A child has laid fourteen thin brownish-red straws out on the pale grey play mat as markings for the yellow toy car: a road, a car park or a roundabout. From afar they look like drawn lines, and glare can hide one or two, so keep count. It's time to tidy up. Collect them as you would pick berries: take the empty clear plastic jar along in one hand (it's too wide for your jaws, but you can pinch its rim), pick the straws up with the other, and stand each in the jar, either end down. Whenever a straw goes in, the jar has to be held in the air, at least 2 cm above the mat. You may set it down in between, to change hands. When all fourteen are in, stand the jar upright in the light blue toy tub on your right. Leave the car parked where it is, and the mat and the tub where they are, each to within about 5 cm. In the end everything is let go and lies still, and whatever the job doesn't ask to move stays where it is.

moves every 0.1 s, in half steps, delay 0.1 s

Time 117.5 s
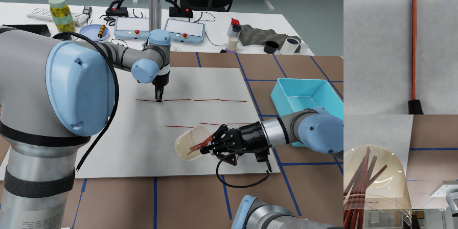C552 R536638326414550494506499400004 L501676408500600499504501600002

L502482504
L502488504
L502492504
L501494502
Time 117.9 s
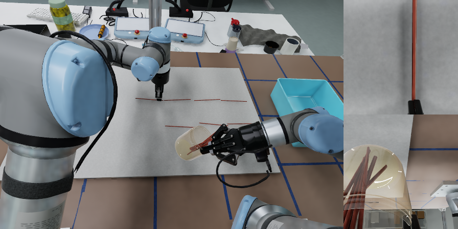C552 R536638326414550494506499400004 L501674408500600499504501600002

hold
hold
hold
hold
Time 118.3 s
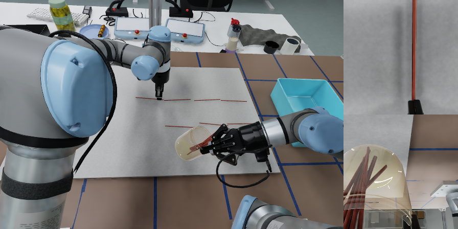C552 R536638326414550494506499400004 L502673409500600500504500600002

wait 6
L502502495
L513496484494506496498
L528486463485512491498
L546472438477520486498
L564452413468528479498
L580430388458534472498
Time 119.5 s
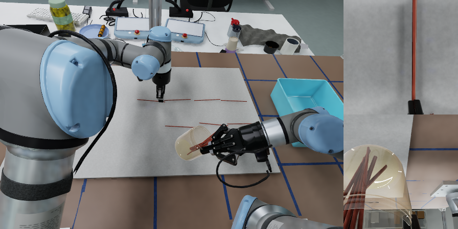C552 R536638326414550494506499400004 L503673406502600496507504600002

L594410365452538466498
L603386344446542457498
L612362329444542452498
L616336319441540446498
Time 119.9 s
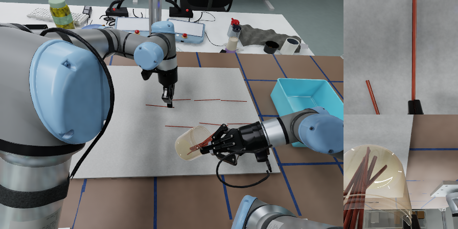C552 R536638326414550494506499400004 L513665391512597477522520595002

L590366360454528456498
L589350358455524453498
L589334358454520452498
L595310351452518446498
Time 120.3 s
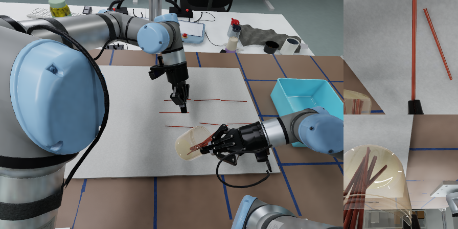C552 R536638326414550494506499400004 L526648372525585453542534584002

L576344383463512457498
L575332387462508455498
L575324392464504454498
L576312394463500452498
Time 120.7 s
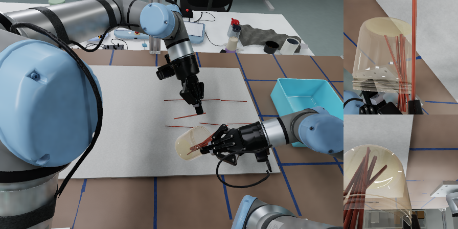C552 R536638326414550494506499400004 L537627354538566436556539573002

L576308400465496452498
L570320411469494456498
L559340428473492461498
L548368444479492470498
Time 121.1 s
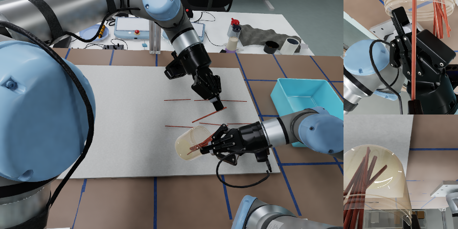C552 R536638326414550494506499400004 L545607343548550428562538568002

L534402462487494477498
L523436476492496486498
L512462487496498491498
L506478493
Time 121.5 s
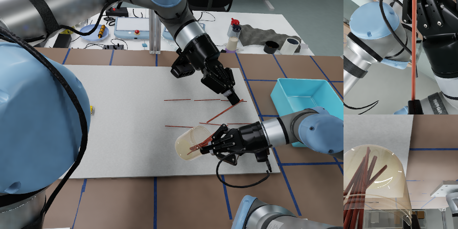C552 R536638326414550494506499400004 L551592336556537426565536567002

L503486497
L502492499
L502494499
L500494500
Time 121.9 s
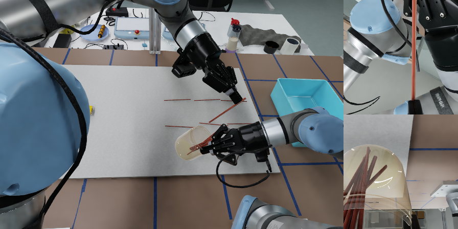C552 R536638326414550494506499400004 L552591336557535426565536567002

hold
hold
hold
hold
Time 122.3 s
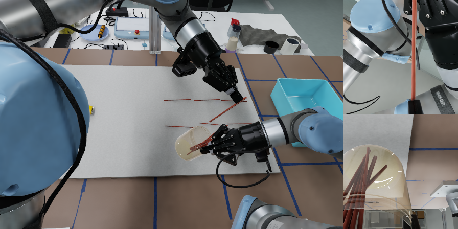C552 R536638326414550494506499400004 L552590335557535426565535567002

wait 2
L495520504
L485564510499500492498
L467622515498500484498
L450678516498500473498
L437712509497500467498
